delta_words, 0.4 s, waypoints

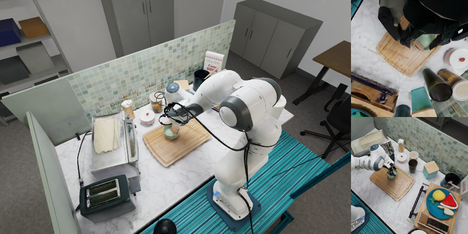R 6 967 799, 7 96 27, -97 0 22, 72. Camera 1100, 0 76 65, 100 0 0

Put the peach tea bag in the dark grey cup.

R right 10 up 4 away 3 tipnear 11 ccw 29 tipleft 10 close 1
